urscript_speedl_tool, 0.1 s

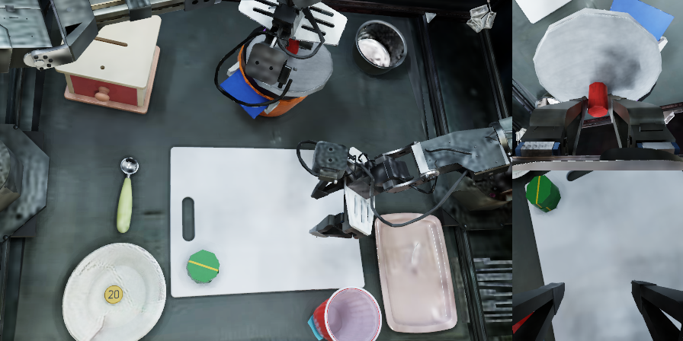R 285 761 191, -45 88 -16, 20 27 94, 67. L 213 633 447, 29 94 17, -90 20 39, 20. Camera 854, 22 92 32, 97 -23 0

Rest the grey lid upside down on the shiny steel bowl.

speedl(in_tool([0.045, -0.014, -0.090, 0.16, 0.28, 0.27]), a=5) # right
rq_move(148) # right
speedl(in_tool([0.104, 0.016, -0.063, 0.43, 0.46, -1.18]), a=5) # left
rq_move(236) # left
